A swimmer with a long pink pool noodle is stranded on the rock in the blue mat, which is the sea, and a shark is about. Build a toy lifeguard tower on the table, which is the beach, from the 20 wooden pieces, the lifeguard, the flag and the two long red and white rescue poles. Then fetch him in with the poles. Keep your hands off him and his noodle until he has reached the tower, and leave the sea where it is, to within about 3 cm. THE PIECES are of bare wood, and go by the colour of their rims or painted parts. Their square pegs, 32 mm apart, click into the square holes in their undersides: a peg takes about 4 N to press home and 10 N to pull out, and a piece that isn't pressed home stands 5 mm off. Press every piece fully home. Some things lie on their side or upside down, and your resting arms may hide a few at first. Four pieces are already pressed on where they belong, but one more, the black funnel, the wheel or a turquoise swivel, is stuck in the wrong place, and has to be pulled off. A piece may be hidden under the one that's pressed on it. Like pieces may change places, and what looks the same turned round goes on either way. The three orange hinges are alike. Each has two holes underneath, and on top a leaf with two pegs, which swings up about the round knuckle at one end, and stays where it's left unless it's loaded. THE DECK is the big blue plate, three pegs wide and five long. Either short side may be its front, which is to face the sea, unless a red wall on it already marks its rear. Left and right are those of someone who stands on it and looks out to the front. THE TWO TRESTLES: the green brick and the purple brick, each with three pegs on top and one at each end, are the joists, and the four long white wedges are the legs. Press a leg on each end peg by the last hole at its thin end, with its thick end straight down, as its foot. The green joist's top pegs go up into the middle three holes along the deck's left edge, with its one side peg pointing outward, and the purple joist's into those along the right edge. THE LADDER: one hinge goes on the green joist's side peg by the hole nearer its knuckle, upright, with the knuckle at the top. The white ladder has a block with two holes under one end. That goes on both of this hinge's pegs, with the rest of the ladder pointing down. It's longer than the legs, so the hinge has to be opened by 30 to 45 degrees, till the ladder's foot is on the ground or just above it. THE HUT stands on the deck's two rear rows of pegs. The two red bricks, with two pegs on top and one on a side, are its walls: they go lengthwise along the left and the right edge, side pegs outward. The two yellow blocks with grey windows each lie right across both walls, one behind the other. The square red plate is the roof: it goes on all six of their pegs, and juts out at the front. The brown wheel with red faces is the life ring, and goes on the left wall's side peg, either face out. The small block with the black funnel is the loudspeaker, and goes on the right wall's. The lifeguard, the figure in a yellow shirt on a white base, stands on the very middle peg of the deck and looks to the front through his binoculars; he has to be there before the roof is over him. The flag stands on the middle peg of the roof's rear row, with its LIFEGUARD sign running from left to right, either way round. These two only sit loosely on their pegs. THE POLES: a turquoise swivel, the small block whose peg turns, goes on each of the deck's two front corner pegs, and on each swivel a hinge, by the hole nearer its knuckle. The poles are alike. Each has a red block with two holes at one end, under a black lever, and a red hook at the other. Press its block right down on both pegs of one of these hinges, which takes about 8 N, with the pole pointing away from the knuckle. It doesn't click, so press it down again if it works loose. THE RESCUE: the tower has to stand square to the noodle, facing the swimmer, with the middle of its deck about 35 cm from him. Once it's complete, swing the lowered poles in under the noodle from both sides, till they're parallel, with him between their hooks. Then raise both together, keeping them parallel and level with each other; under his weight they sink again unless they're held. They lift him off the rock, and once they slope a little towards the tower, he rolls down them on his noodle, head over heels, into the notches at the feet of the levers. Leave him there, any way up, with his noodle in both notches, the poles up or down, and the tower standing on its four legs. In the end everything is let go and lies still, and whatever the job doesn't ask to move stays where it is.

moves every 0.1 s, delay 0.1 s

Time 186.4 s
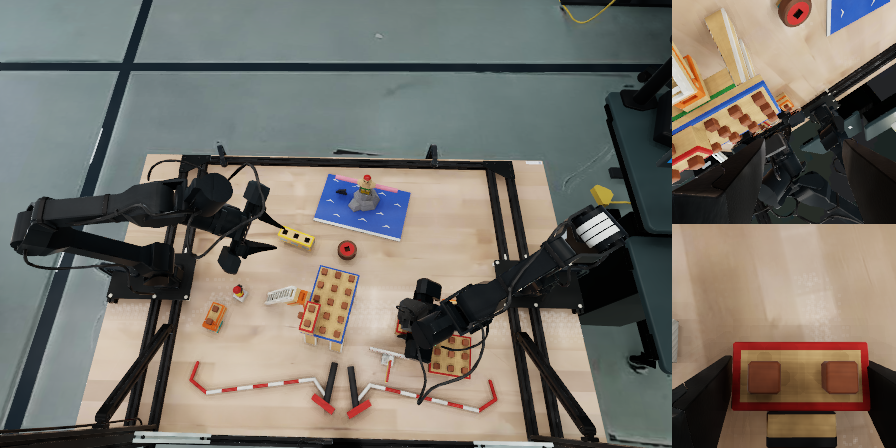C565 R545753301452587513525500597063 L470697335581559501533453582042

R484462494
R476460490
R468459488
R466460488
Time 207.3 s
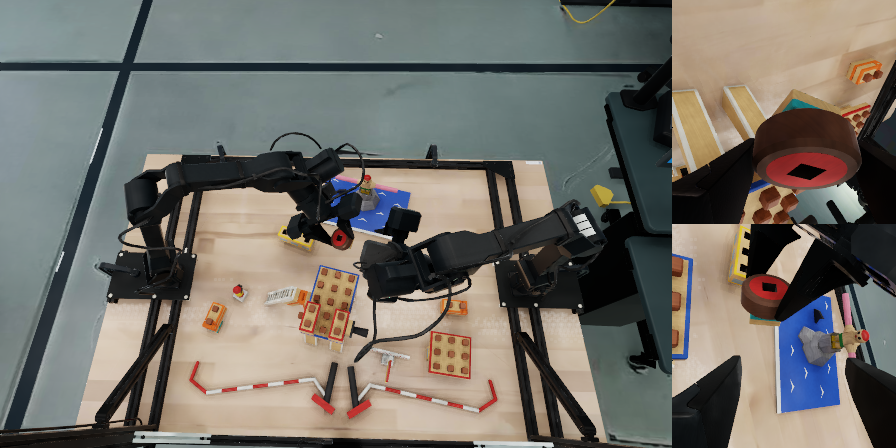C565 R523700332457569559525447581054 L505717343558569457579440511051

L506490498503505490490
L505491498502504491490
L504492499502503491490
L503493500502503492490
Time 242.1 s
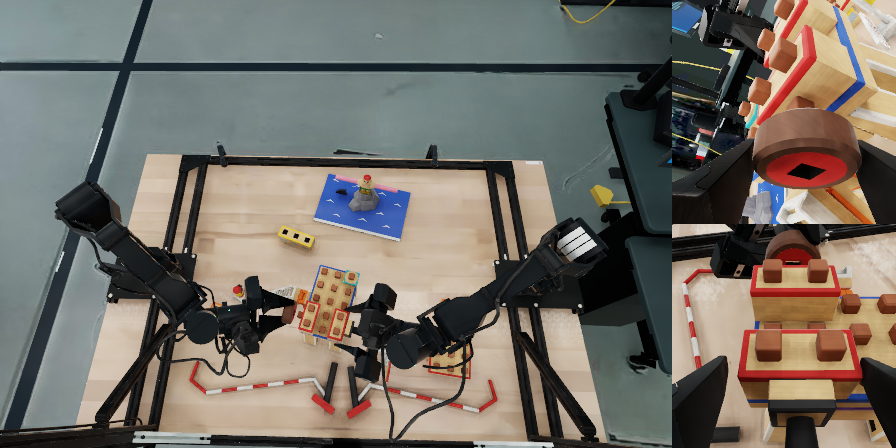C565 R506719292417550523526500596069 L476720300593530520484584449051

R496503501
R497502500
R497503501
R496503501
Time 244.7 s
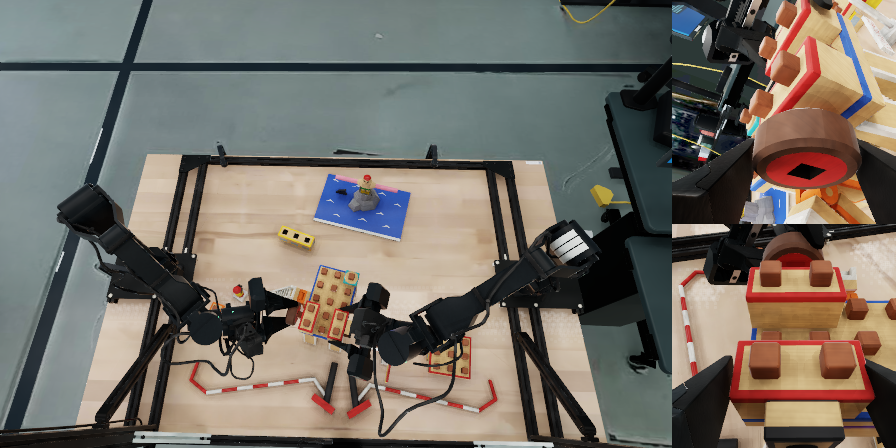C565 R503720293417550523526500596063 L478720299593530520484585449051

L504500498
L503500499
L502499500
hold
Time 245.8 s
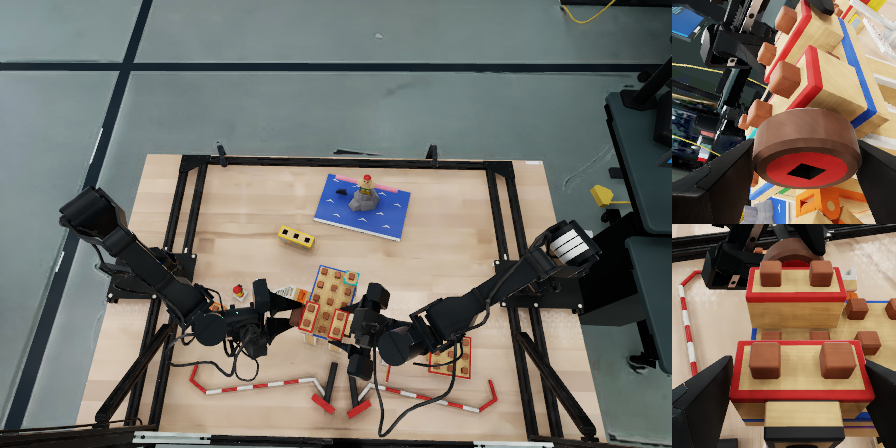C565 R503720293417550523526500596063 L481720299593530520484585449051

R498498503 L502498499
R498497503500501501490 L502497498499500499490
R498497502 L501498498
R498498502 L501497499
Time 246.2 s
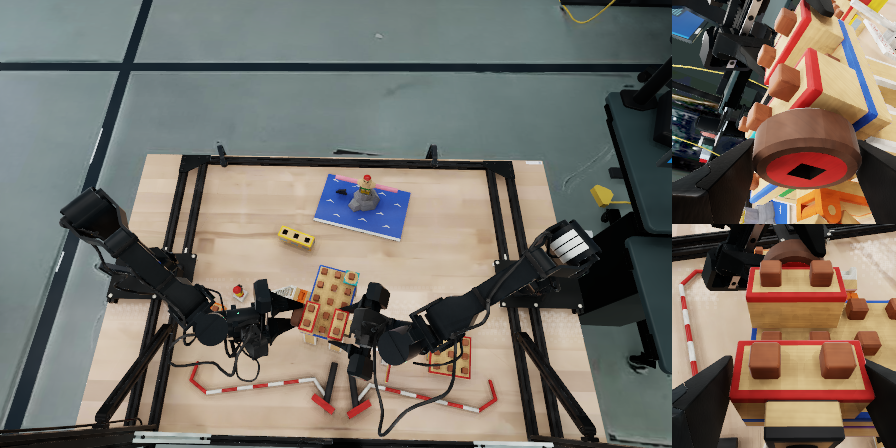C565 R503720293417551523526500597063 L481720299593529520484585450051

R499500501 L500499500
R500501499500500500490 L499500501
R501501499 L498501501
hold
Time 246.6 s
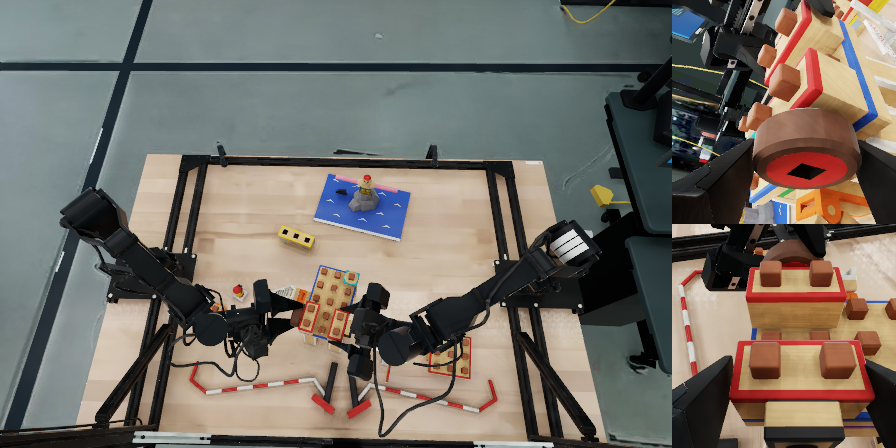C565 R503720293417550523526500596063 L481720299594529520484585449051

hold
hold
hold
R500500500500499499514 L500500500501500501515
R500500500500499499506 L500501500501500501515
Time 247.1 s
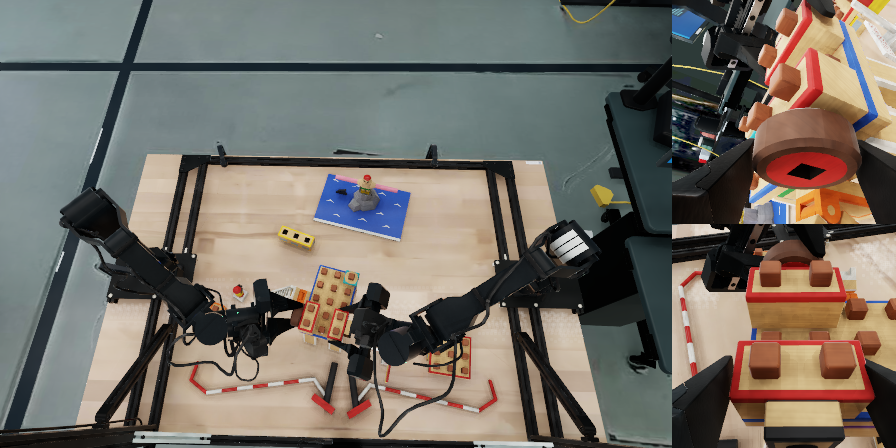C565 R503721293417550523527500596063 L481720299594529520484585449052

L500500500500500500513
hold
hold
hold
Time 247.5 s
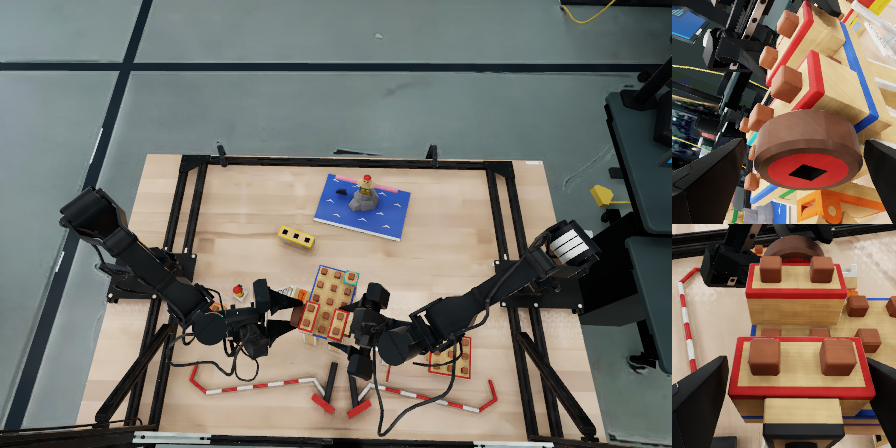C565 R503721293417551523526500597069 L481720299594529520484585449065

hold
R504497499 L494499499
R508495498 L488497498
R510495497 L486497498
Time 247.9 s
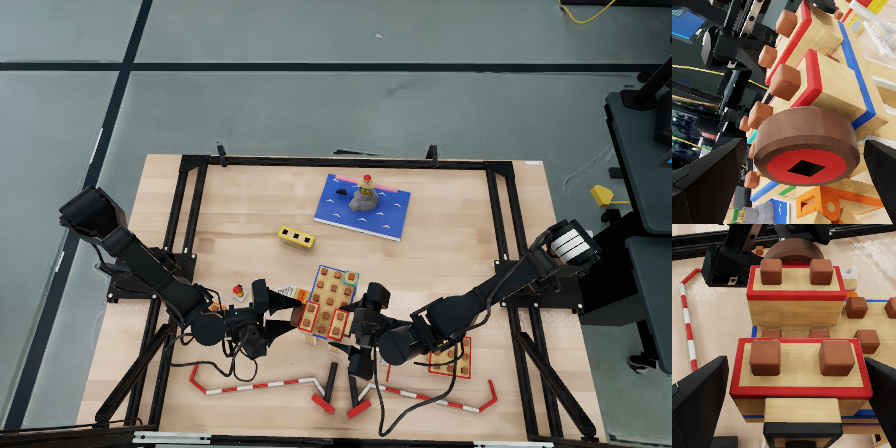C565 R504720292417551522526500597069 L479719298594529520484585450065

R509496498 L486497497
R509496498 L486498496499501501500
R509496498 L486499496498501502500
R509496498 L486499496
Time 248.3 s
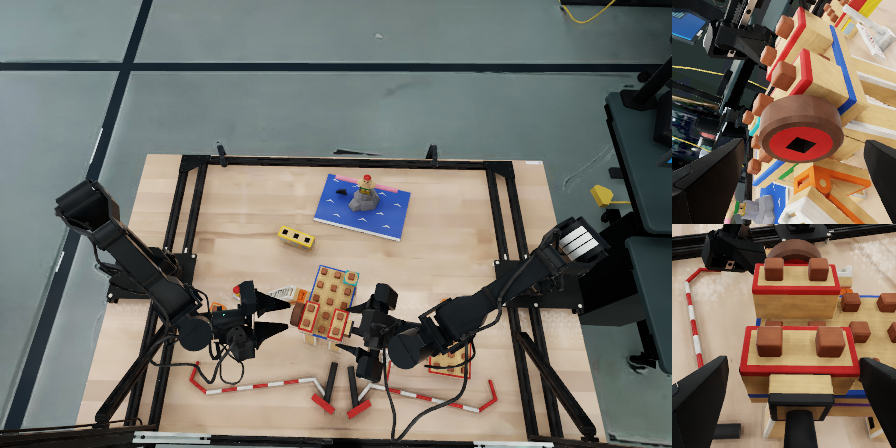C565 R507718291417551522526500597069 L474718297594530519483584449065

R509496499 L486498496499500501500
R506497500 L490498497
R502499500 L491501496496502503500
L490504494493504506500
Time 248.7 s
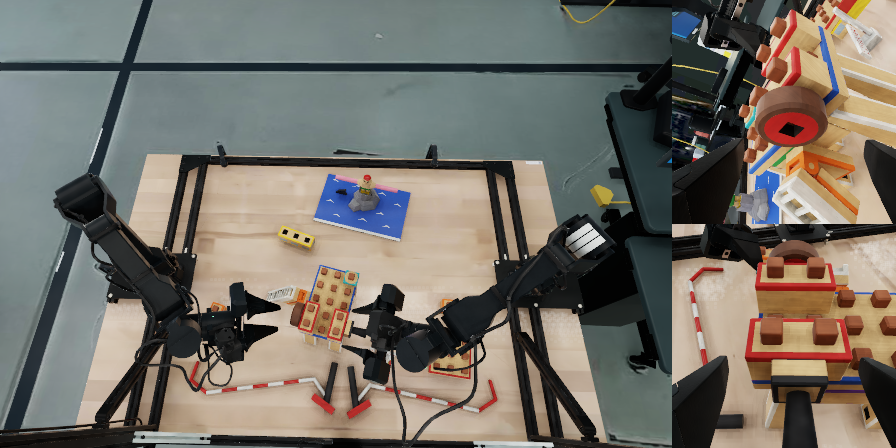C565 R510716290417551522525500597069 L469718296593532518481583448065

L487506493491504508500
L491504495494503506500
L491504496493502506500
L490507497492502508500
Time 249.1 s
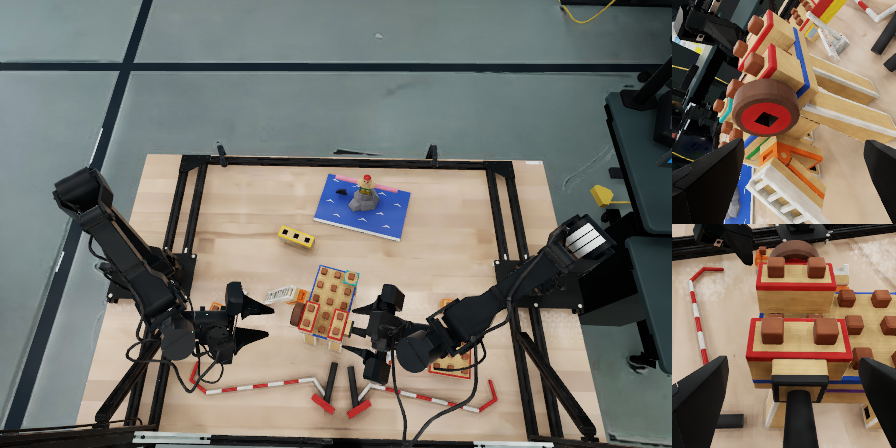C565 R510716290417551522525500597069 L464720294590542510472575441065

L488508497491502510500
L488508498492502510500
L487507499492501510500
L487508500491500510500
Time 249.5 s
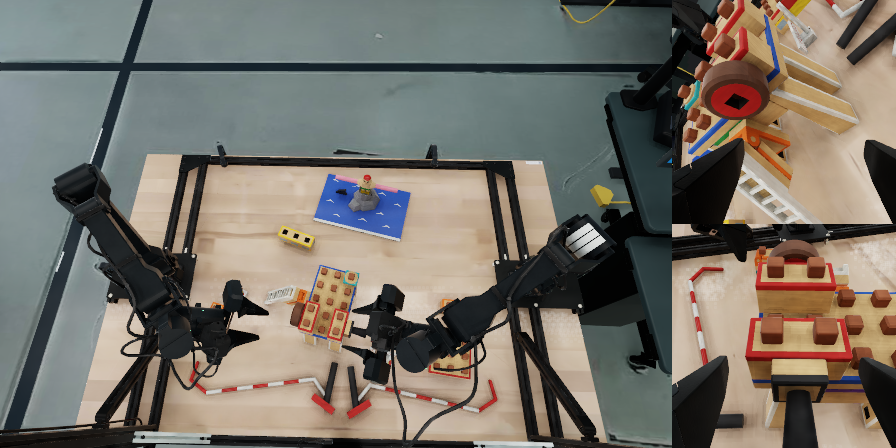C565 R510716290417551522525500597069 L460722293584554503461564434065

L492505500494500506500
L492505500495499506514
L489505501495499508514
L486507502493499510509
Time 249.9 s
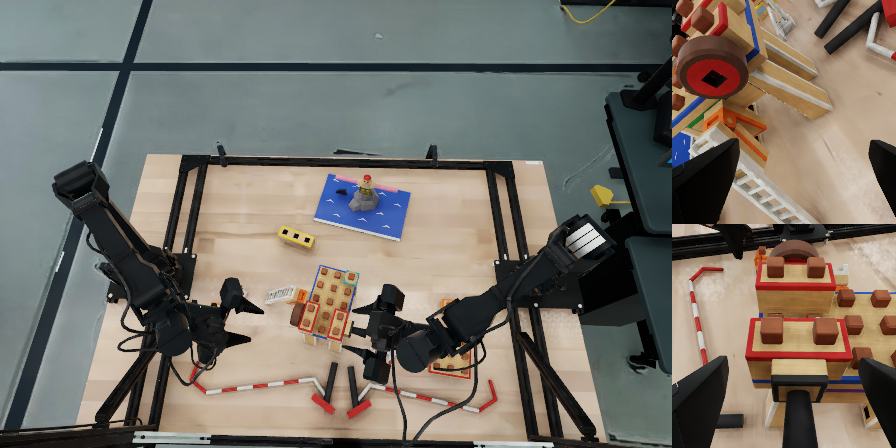C565 R510716290417551522526500597069 L456725294578563499455554428074

L491504501495499507500
L491504502495498507500
L488504503495498508500
L486506503494497509500
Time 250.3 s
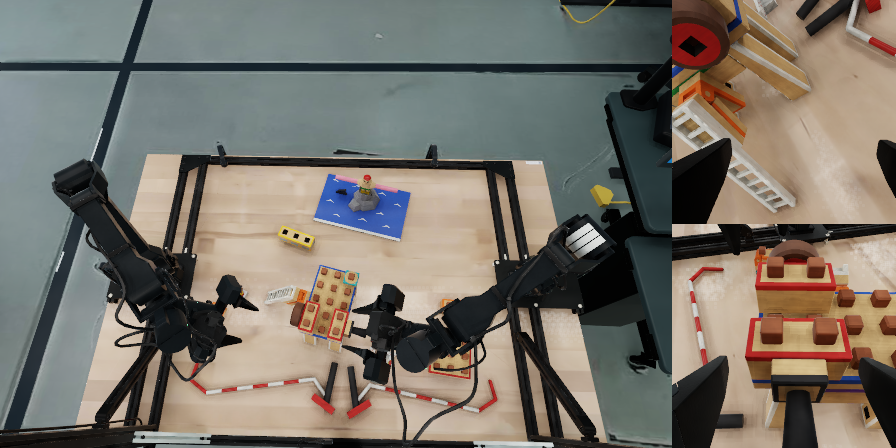C565 R510716290417551522526500597069 L451726294570571496452543424079

L489504502495498508500
L489504503496498507500
L487504504496497508500
L486505504496496509500
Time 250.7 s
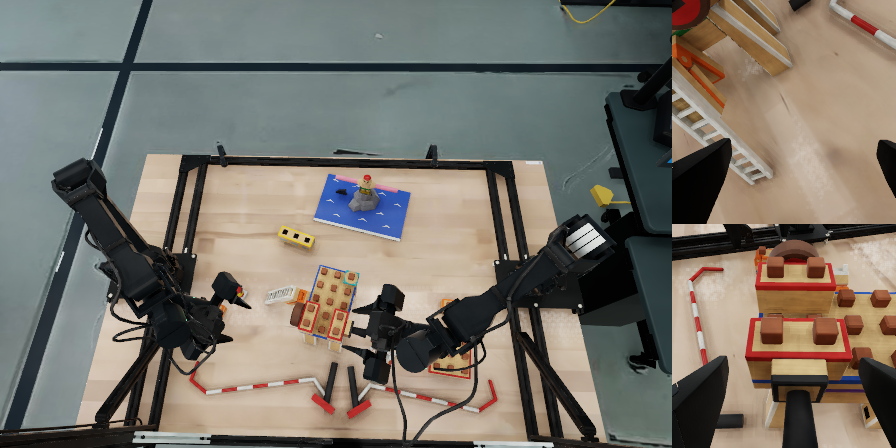C565 R510716290417551522526500597069 L447728296562578493450533420079

L487504503495497508500
L487504504496497508500
L486503505496496508500
L485503505496496508500
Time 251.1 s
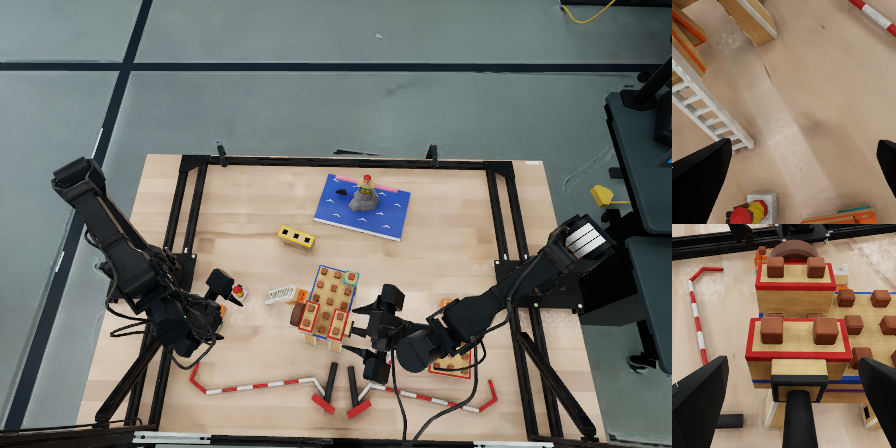C565 R510716290417551522526500597069 L441730298551585492452521415079

L486504505496496508500
L492502503498497505500
L492502503498497505500
L489503504498496507500
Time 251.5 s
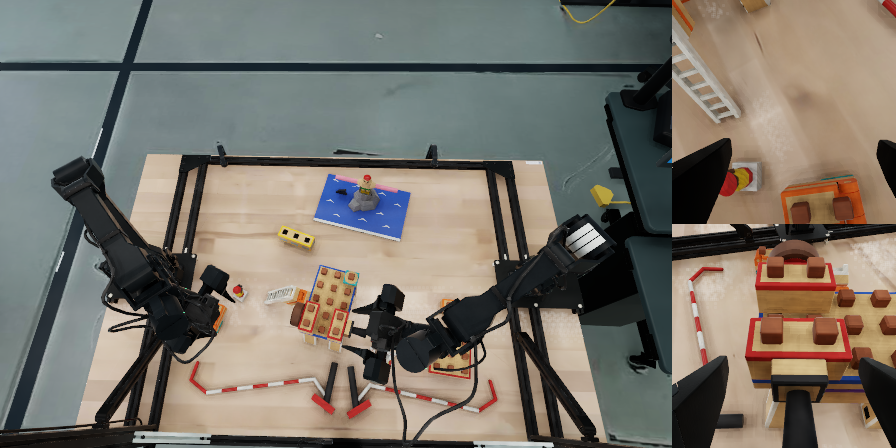C565 R510716290417551522526500597069 L437730299545589491454514412079

L486504505497496508500
L486503504497496507500
L490502503498497505500
L491502503498497505500
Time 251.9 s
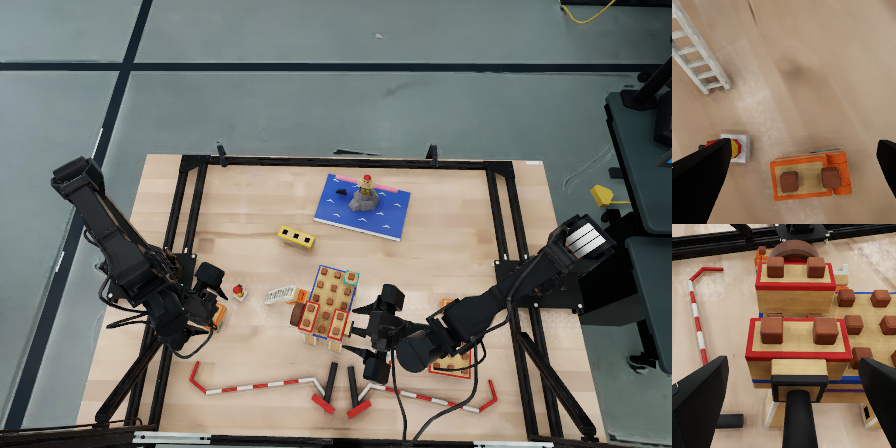C565 R510716290417551522526500597069 L432732301537592490458507410079

L491502503498496505500
L491503504499496506500
L492503504499497505500
L492502503498497504500
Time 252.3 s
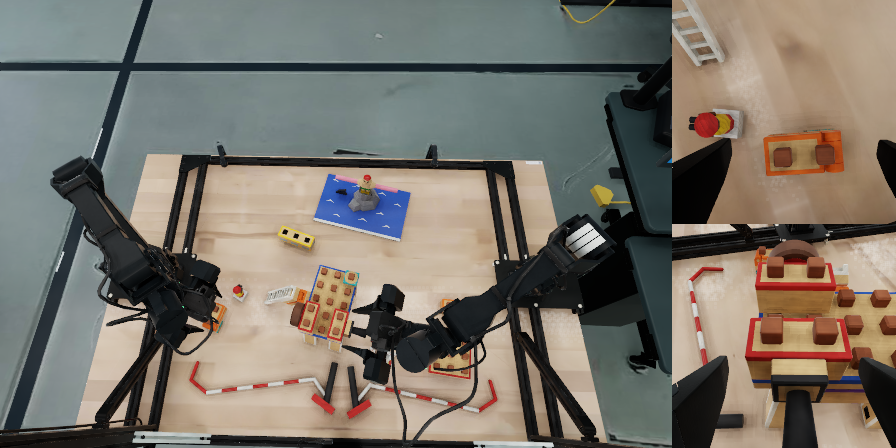C565 R510716290417551522526500597069 L429733303531595490462503407079

L492502502498497504500
L493502502499498504500
L496504502500498503500
L498504501
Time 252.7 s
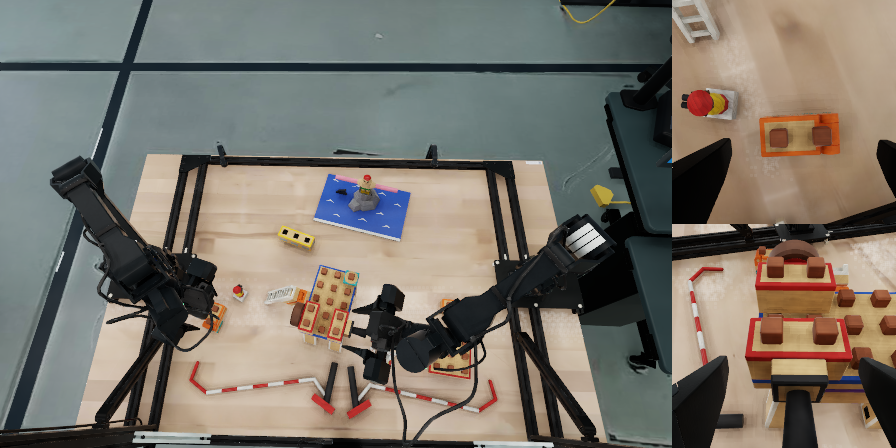C565 R510716290417551522526500597069 L426733304526596490465499406079

L498505501500499501500
L498505501499499502500
L498505501
L498505501499499502500
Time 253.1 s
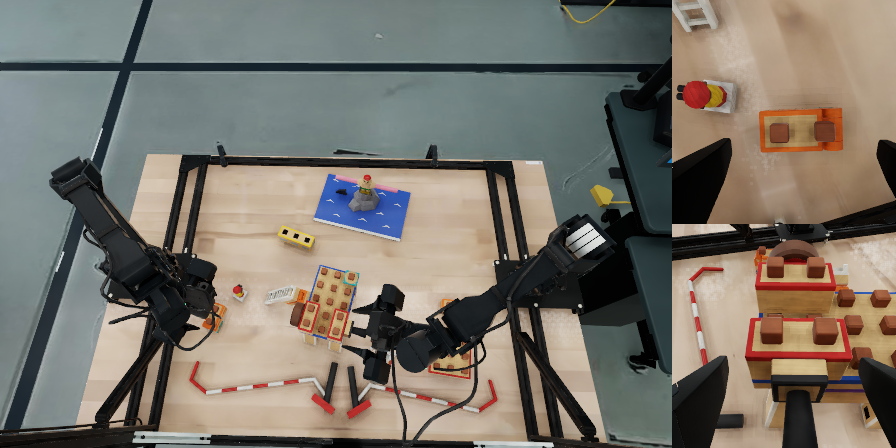C565 R510716290417551522526500597069 L425736304523597489467498405079

L498504500
L498504500500499501500
L498505501500499502500
L498505501
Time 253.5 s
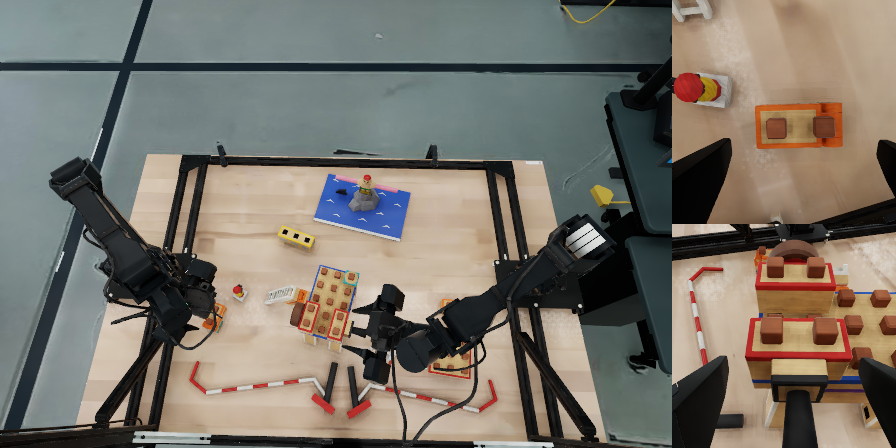C565 R510716290417551522526500597069 L425737304522597489468497405079

L498505501499498502500
L498504501
L499502501
hold
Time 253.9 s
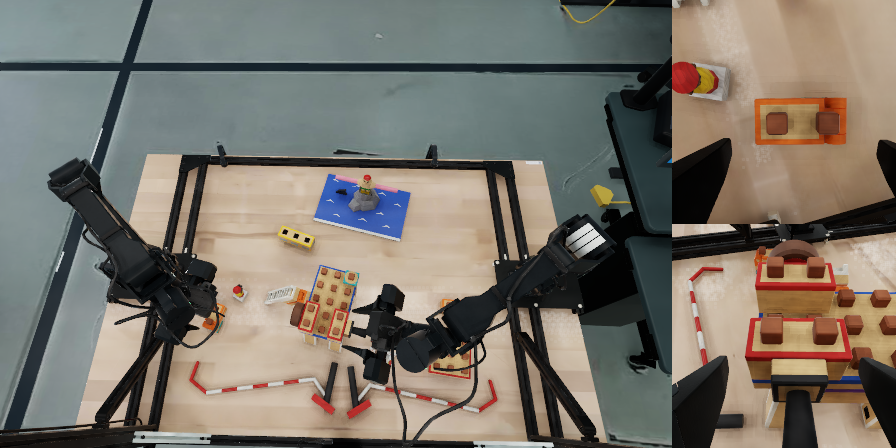C565 R510716290417551522526500597069 L424739305520597489470496405079

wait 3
L501506499
L502510499
L503511499
L503507499
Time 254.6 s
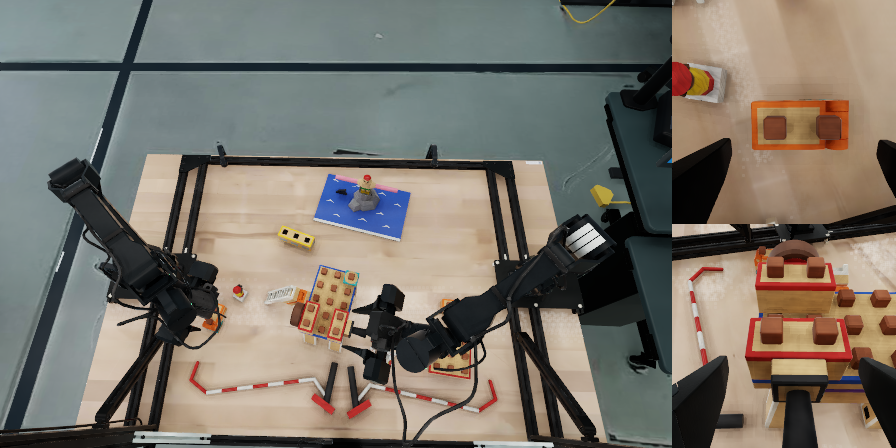C565 R510716290417551522526500597069 L424741305520597489470496405079

L502507499
L502507499
L502508500
L502507499
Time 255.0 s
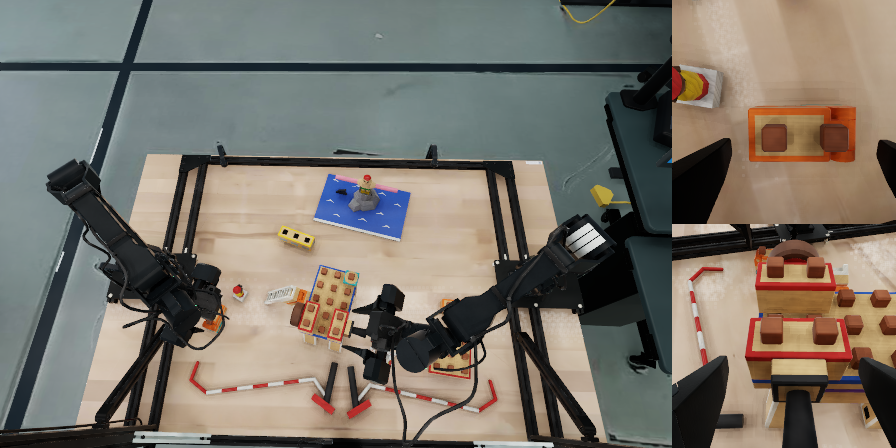C565 R510716290417551522526500597069 L425744304520597489470496405079

L502507499
L501506500
L501505499
L501505499
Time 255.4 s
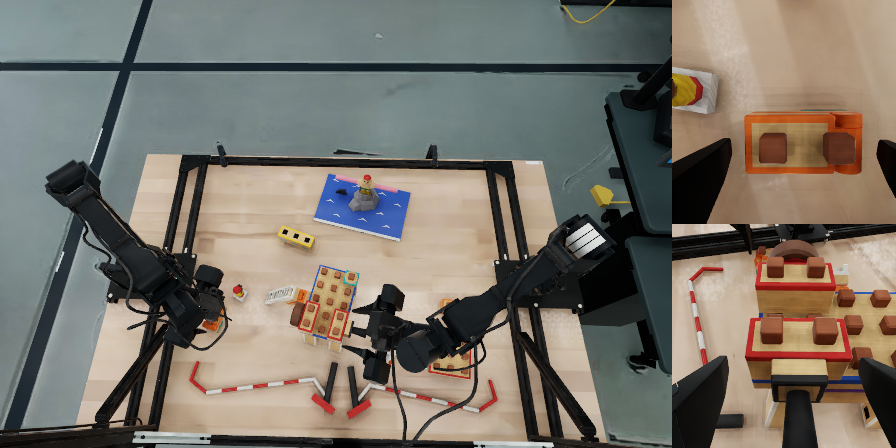C565 R510716290417551522526500597069 L426747304520597489470496405079

L502504499
L501505500
L501505500
L501505500
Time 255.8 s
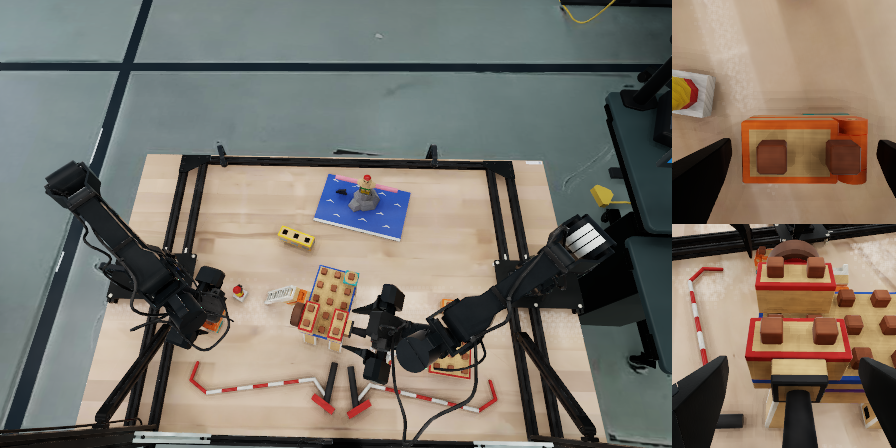C565 R510716290417551522526500597069 L426748304520597489470495405079

L501504499
L502504499
L501505500
L501505500
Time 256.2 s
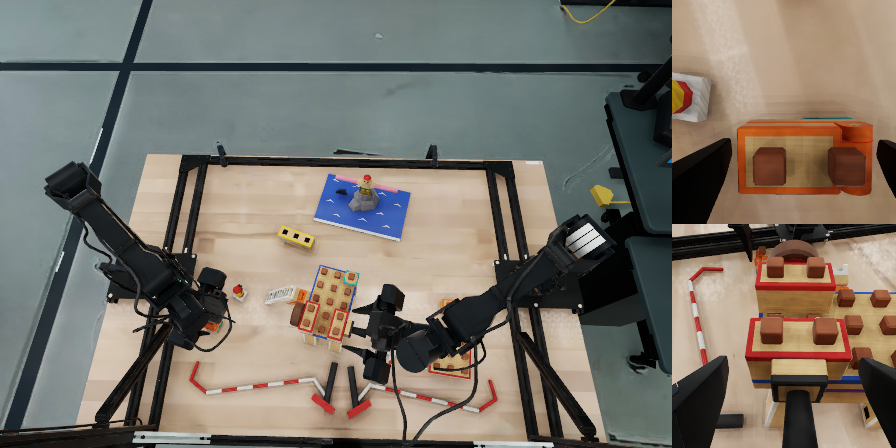C565 R510716290417551522526500597069 L427750304520597489470495405079

L501504500
L501503499
L501501499500499500460
L500501500500499500460
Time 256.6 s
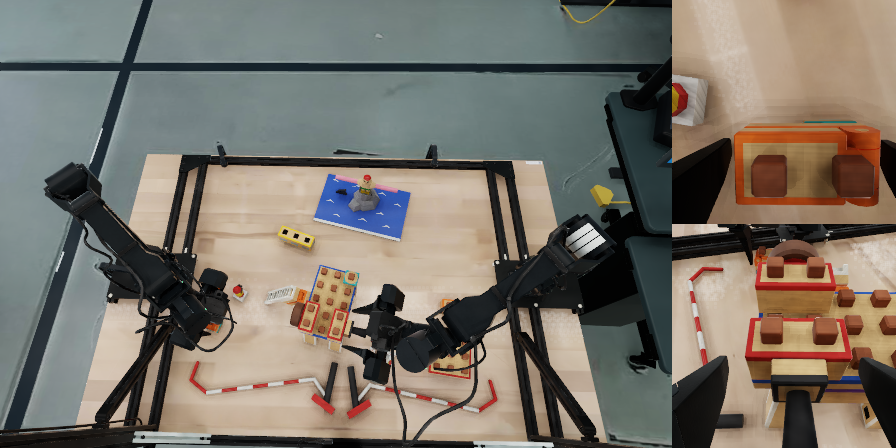C565 R510716290417551522526500597069 L427752304520597489470496405073

L500500500500500500460
L500500500500500500460
L500500500500500500460
L500500499500500500460
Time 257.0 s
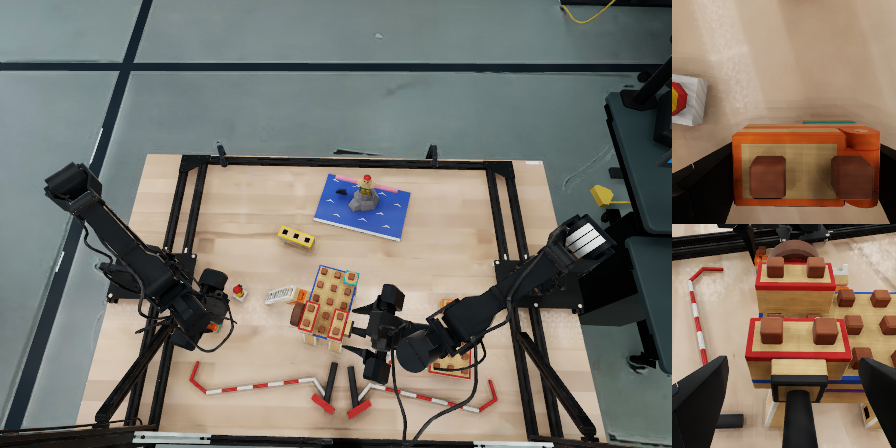C565 R510716290417551522526500597069 L427752304520597489471496404063

hold
hold
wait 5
R506497498 L500497500
R511494497 L500494501
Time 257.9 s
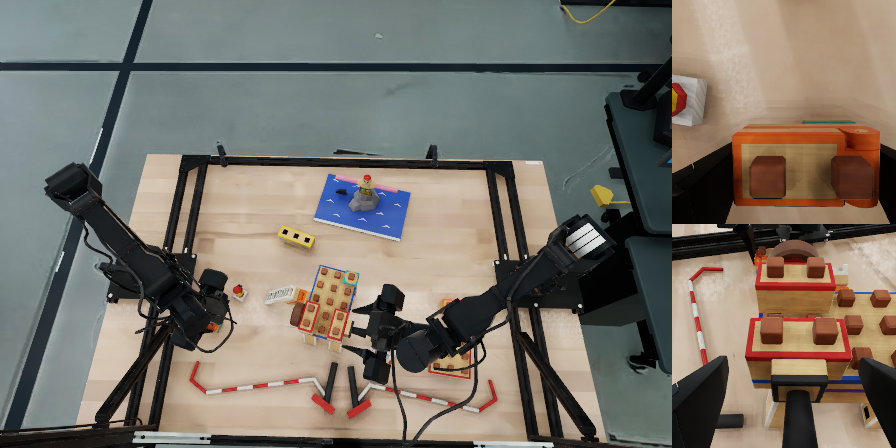C565 R510716290417551522526500597069 L427752304520597489471496405063

R513494497 L501492500
R513494498501499498500 L500491500
R513496498502498497500 L501489499
R514496498503497496500 L500489500
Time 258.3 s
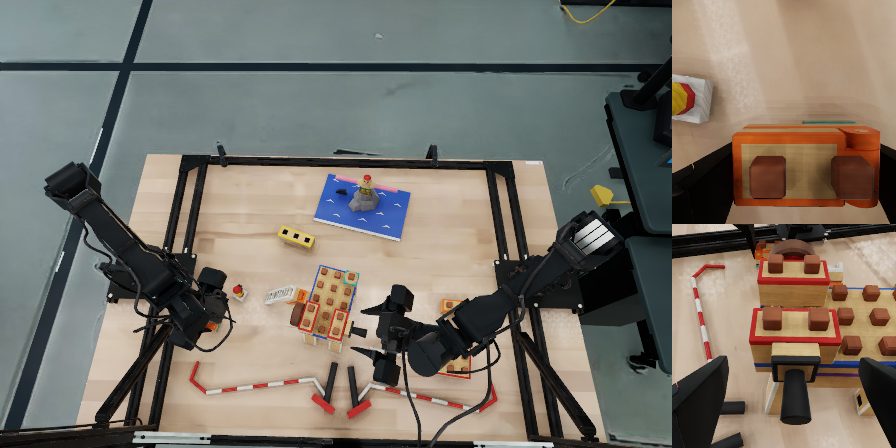C565 R515714289417552522525498597069 L427749304520597490471496404063

R510497498502497497500 L500492500
R508500501504496496500 L501490500
R507502502505494494500 L502486500
R507504503506493492500 L502484500
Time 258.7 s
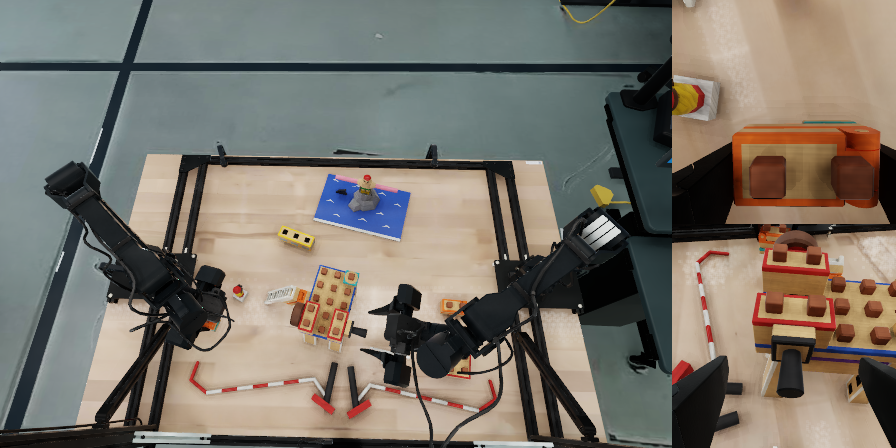C565 R520713289419556520518492598069 L427744304520597489471496404063

R505503501504494494500 L501489500501501500490
R504502502503495496500 L502489501502501501490
R504503502503495495500 L504487501502501502490
R505504503504494494500 L505485501502501502490
